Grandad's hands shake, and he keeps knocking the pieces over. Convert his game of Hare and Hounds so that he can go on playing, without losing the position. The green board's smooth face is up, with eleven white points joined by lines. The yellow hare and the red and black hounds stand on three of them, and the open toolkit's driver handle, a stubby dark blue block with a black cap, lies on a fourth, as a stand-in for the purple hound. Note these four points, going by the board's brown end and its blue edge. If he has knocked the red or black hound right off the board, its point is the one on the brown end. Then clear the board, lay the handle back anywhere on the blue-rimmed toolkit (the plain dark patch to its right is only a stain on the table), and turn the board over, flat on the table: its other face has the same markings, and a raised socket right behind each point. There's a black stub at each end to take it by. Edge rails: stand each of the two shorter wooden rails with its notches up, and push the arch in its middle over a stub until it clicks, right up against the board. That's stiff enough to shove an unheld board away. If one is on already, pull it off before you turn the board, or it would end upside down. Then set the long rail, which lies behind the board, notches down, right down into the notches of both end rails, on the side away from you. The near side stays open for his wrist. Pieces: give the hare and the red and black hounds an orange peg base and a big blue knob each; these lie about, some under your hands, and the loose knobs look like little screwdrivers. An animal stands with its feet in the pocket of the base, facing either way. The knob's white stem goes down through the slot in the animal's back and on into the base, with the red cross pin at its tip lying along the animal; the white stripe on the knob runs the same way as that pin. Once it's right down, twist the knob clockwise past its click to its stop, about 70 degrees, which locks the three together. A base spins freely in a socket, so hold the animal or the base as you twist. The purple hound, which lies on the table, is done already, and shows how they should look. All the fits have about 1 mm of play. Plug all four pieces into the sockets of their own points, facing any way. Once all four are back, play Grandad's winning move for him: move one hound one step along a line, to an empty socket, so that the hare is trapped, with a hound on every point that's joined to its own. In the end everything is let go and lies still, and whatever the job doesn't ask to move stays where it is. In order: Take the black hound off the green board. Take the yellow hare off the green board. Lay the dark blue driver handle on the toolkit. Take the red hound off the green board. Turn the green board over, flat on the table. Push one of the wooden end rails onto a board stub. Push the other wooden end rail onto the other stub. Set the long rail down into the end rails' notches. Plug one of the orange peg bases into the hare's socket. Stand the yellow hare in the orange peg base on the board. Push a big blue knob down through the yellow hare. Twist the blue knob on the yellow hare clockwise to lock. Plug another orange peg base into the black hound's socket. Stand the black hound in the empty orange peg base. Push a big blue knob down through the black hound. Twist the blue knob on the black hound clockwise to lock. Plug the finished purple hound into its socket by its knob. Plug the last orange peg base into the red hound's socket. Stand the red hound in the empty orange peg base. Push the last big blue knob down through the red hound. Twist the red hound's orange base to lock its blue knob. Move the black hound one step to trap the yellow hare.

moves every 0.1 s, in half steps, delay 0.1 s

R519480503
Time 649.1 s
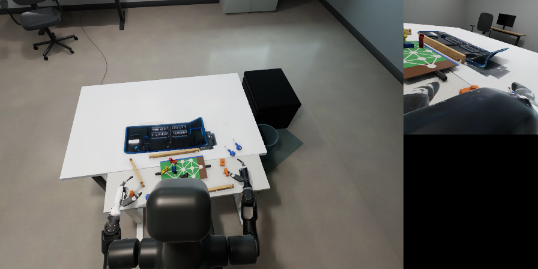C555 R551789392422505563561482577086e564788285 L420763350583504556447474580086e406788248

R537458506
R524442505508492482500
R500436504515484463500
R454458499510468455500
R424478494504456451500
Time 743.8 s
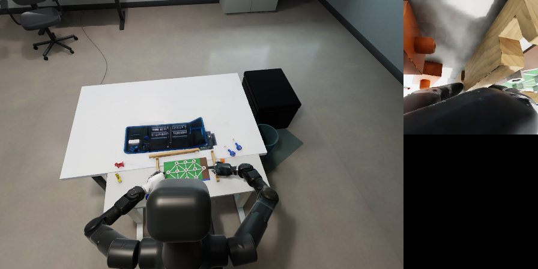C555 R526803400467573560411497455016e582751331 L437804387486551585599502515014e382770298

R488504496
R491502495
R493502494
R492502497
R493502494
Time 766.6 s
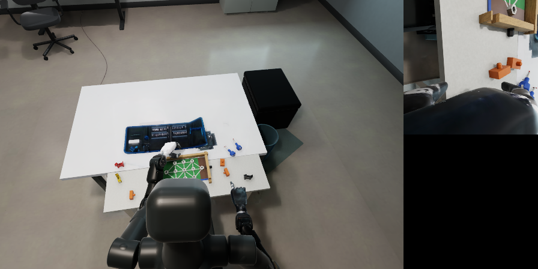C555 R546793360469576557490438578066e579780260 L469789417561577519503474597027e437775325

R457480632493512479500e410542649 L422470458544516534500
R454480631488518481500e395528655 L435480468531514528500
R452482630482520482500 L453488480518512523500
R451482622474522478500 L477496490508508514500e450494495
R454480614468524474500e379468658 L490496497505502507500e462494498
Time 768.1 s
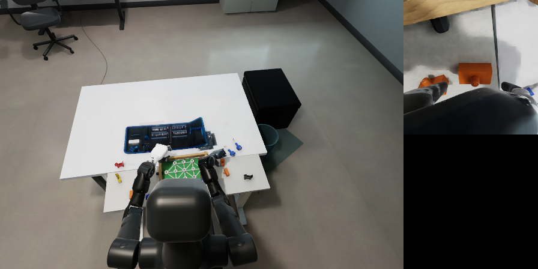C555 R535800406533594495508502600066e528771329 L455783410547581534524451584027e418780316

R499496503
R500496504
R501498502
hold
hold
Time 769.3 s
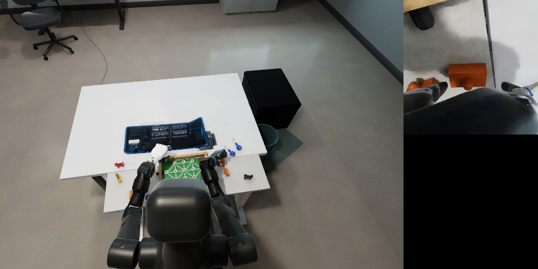C555 R538804408534594499509498600066e527771328 L455783410547581534523451584027e418780316

R491518495
R497510497
R498506496
R499504498
R499504498
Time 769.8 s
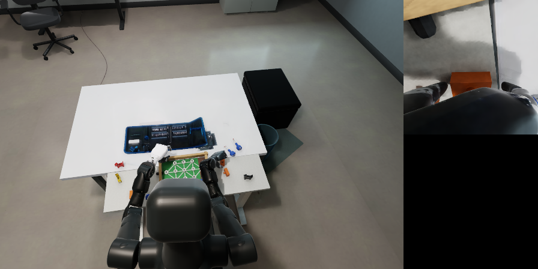C555 R538807408533594497508500600066e526772327 L455783410547581534523451584027e418780316

R499504498
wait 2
R499502498497500499467
R499500498499500498467
R498500501500500500484
R500498500500500500494
R500498500500500500494
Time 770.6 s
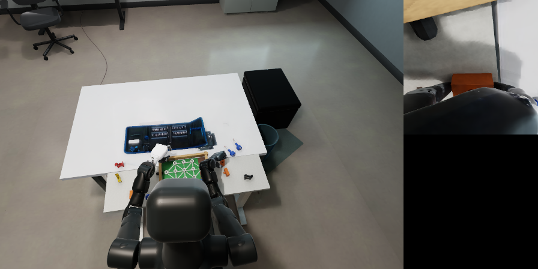C555 R538807407533594497508501600046e525772327 L455783410547581534523451584027e417780316

R500500500500500500494
R500500500500500500504
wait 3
R497472499503500501500 L507482484507506501523
R494444496504500505500 L512464467512512502523
R485440491521498526500 L520444442523524504514
R478450488536496546500 L522436426528532506505
R481470475535490555500 L519430421528532506500e430490472
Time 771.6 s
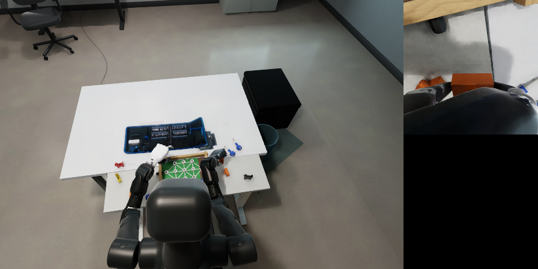C555 R534797407522597507507492599046e526774325 L459773402551577539533441574047e414780314

R484480472530486557500e508544436 L518426423528530504500e423480480
R480472467526480554500e514538445 L514428423526530506500
R472464464524472553500 L518426423526530506500
R464454459517464547500 L523424424525530503500
R467448455511460543500 L525422425522530502500e441456509
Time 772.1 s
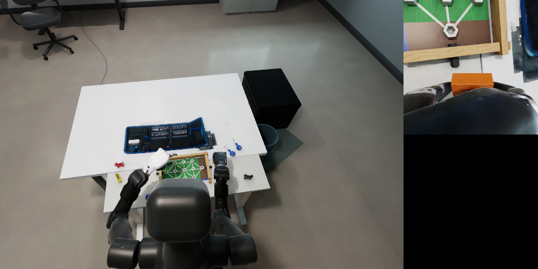C555 R524788401467591527495470595046e530782313 L466754383561568540551428546047e400776311

R459444454503456540500 L536428429511536500500e442442526
R458442455499454539500e569496511 L544434432502544499500
R457442459493456540500e576488521 L545470467500528500500
R467448462487458538500 L540508499503508503500
R465448467482460540500 L526520506e497490510
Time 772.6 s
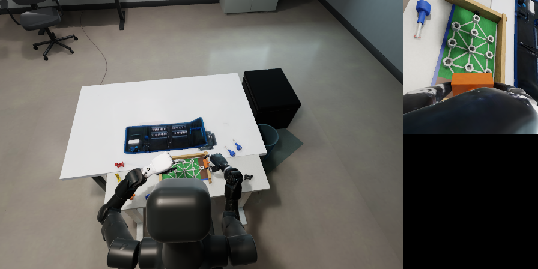C555 R510774388427568504471463588046e541783313 L475740369572564526558423526047e393768316

R457448470476462542500e546476533 L515510500e481480508
R459452474473464544500 L499504503
R467460477470468543500 L497500503
R467462479464470545500e518482523
R466466480462470544500e512484519 Le484482502
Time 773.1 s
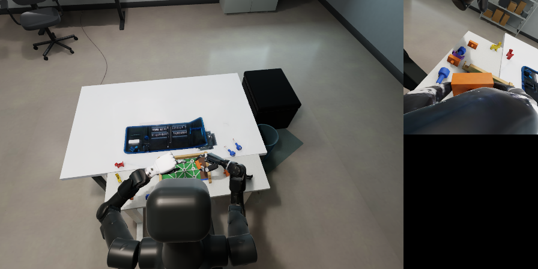C555 R499761379411530465456467584046e548778320 L478743369572565526559424527047e392766317

R472472485458472541500 Le480478504
R474474489457474542500
R470472484457470542500
R464472480456468540500
R460470482472476522500
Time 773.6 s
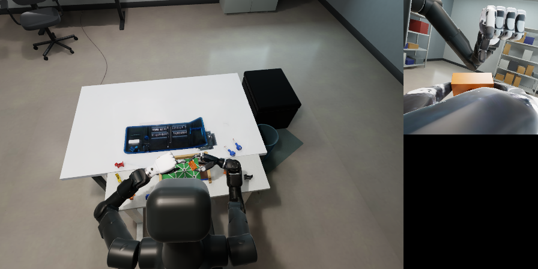C555 R492753374422479441446477581046e548776323 L477743370571565526560424527047e390764318

R458468483488486507500 Le484482502
R473474487497494503500e507494508 Le484482502
R487486495e517494504
hold
R505500502
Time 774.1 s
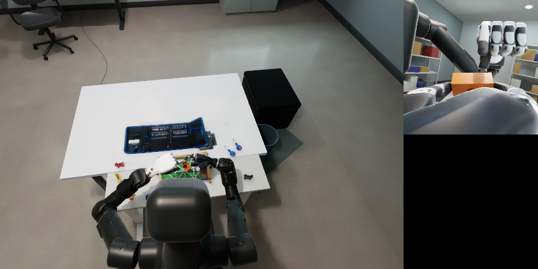C555 R485748371429468437439482577046e546775325 L478743369571565526560424527047e388762318

hold
hold
hold
hold
hold
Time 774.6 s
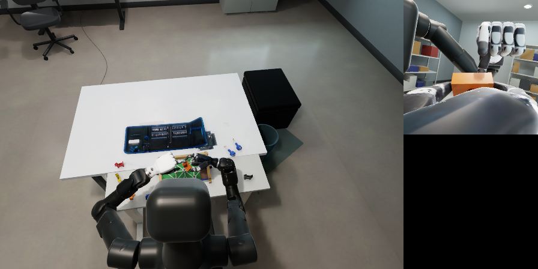C555 R486748371429468437440481578046e547774325 L478743369571565526559424527047e388762318

L510512503
L522522506501502502500
L529528508
L529526508503502501500
L522518506e508498510
L517516504e501492508
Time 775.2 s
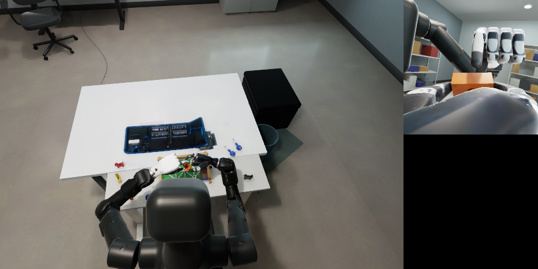C555 R486748371429468437440481578046e547774325 L482747371572565526560424525047e391763319

L506510504
L500504504
L499500503
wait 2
L499502503
hold
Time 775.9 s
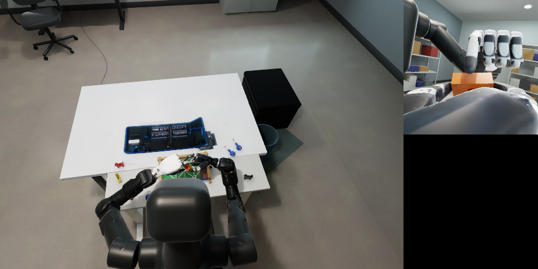C555 R486748371429468437440481578046e547774325 L484748371572565525560424525048e392763320

hold
L500502500501500502468
L500502500500500500468
L500500500500502500485
L500502500500502500495
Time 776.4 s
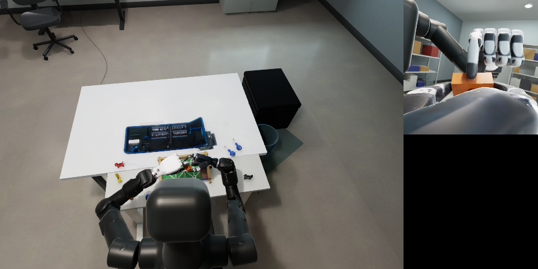C555 R486748371429468437440482578046e547774325 L484748371572565526560424524026e392762320

hold
hold
L500500500500500500506
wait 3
R500500500500500500523
R500500500500500500523
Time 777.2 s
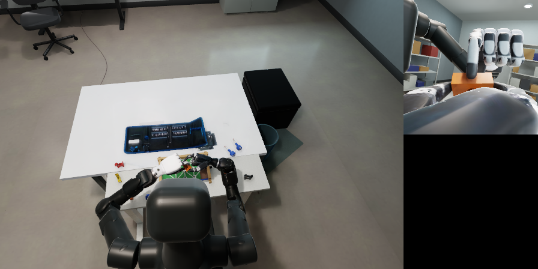C555 R486748371429468437440481578047e547774325 L484748371572565526560424524026e392762320

R500500500500500500513
R497500499499498498505
hold
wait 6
R522510517 L482510499498494505500
R542518535 L465520499498488512500
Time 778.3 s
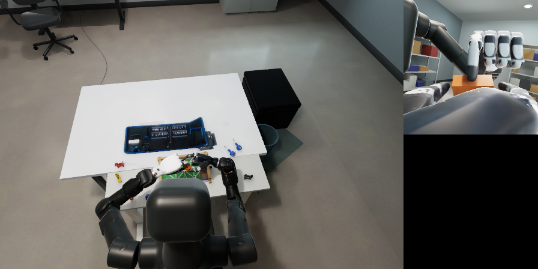C555 R486748372429468437439482577060e549774325 L484748371571565526561424524026e391762320

R573524541506522493500 L447548513491472521500
R594524539514542486500e596502465 L437568526483458527500
R598526527521556478500e610516437 L434580529475456523500
R591536512525558470500 L436584528471458518500
R592532503526558470500 L434588534465456514500
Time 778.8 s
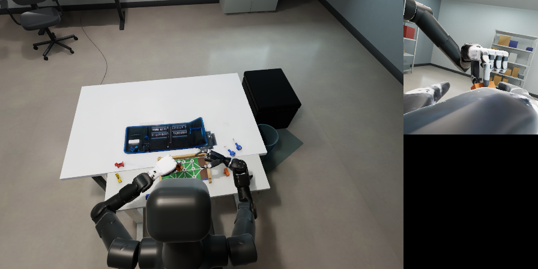C555 R503751380412482456460477589060e562774320 L470761377550580534561440551026e388764315

R594532503525558472500 L436586535463456511500e530542483
R610534505525558472500 L443582534462456507500e545548488
R618534503523558471500 L452580531459456500500
R628534501521560472500 L462568524455460497500
R632534500519560473500 L468554522455462497500e553522519
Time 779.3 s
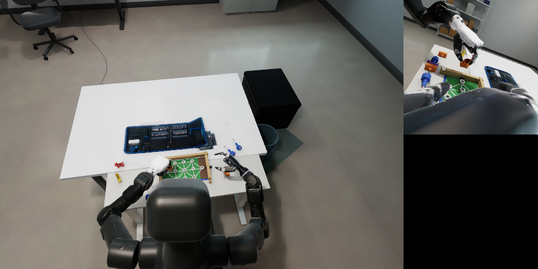C555 R526758383401511503498461592060e575779301 L455782385532593519539469587026e394770313

R632536500515558472500 L478544520455464495500e569528521
R630534501513554473500 L489544520454466489500
R630532501510552477500 L498548512472480490500
R630530501510552477500 L500546511490492496500e545530488
R627530500507550475500 L501530502e539530484
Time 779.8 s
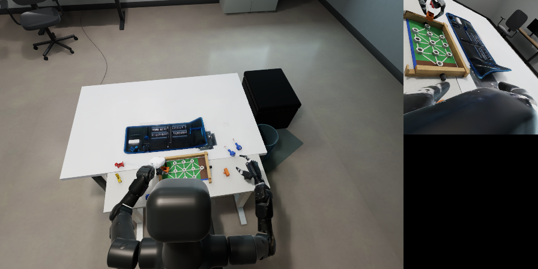C555 R558765386419529551530446579060e579781286 L449795389533594496515499599026e405775317

R628530501505550476500 L507516495
R629532503505548476500 L505504496
R629530503505548474500
R625530505506552474500 Le527516493
R621528504510558477500 Le534518493
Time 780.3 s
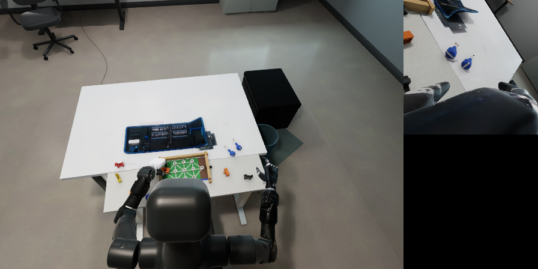C555 R590771388456540580544432558060e579782280 L449797389533594496514500599026e410778315

R590526504510544492500 L510502498
R561518507510528504500 L503504497
R533506506508514503500e476510521
R510500503504506500500e481508512 L496500502
R496498502
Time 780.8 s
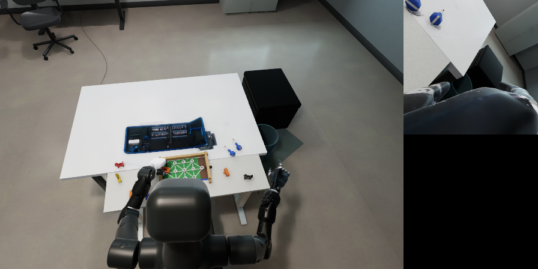C555 R608775388483537591554426540060e575784283 L450797389534594496514499599026e413780314

hold
hold
hold
hold
hold
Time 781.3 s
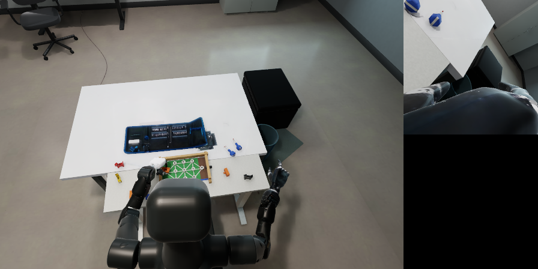C555 R608775388483536592555426539060e573785284 L450797389534594496514499599026e414780314

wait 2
L498508496
L499514492
L499514492
L499508498
L500510500e518512491
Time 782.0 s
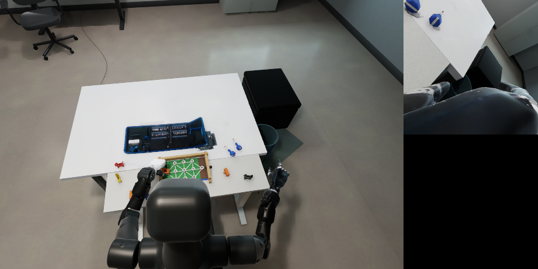C555 R608775389483536592555426539060e573785284 L449799388534594495514500599026e414781313

L500516500e521514489
L503516497
L501522497
L499528498
L498532496
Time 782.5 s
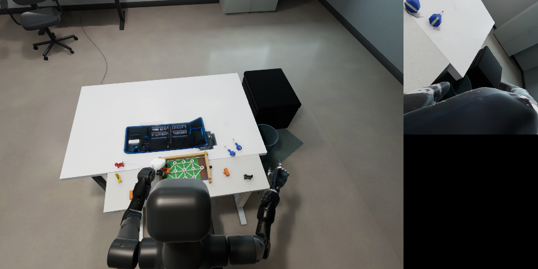C555 R608775389483536592555426539060e573785284 L450799389534594498514497599026e417782312

L497534493
L497526493
L496514495e510508492
L497506499e508506494
L499508498
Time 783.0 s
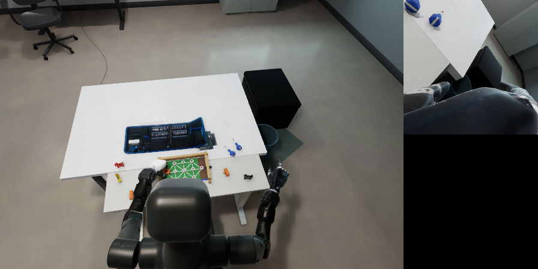C555 R608775389483536592555426539060e573785284 L450803389534594496514499599026e418783311

L499506498
L499506498
L497506499
L499506498
L499504498
L499504498
L499506498
L499506498
L499504498
L499506498500500500524
L499504498500500500524
L499504498500500500513
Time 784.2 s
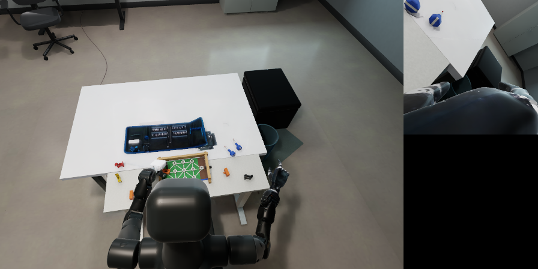C555 R608775389483536592555426539060e573785284 L449804388534594496514500599034e418784311

L502492504
L502492504
L502492504
L502494504
L501496502
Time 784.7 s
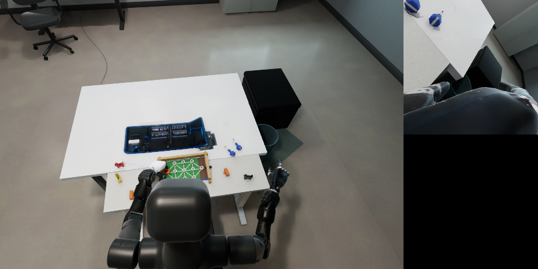C555 R608775389483536592555426539060e573785284 L449805388534594495513500599040e418784310

hold
hold
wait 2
L494474500
L485450500
L464446497523506510500
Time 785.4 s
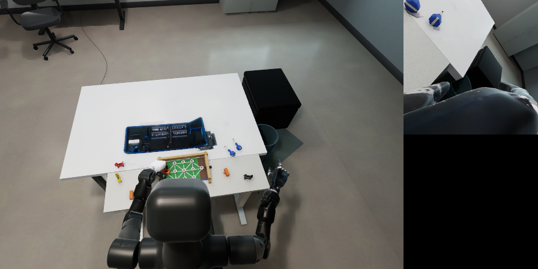C555 R608775389483536592555426539060e573785284 L449802388534594495514500599040e417784309

L446456496547510520500
L436484481551514529500
L430502472546516533500
L415506468539520538500
L394506463536522541500
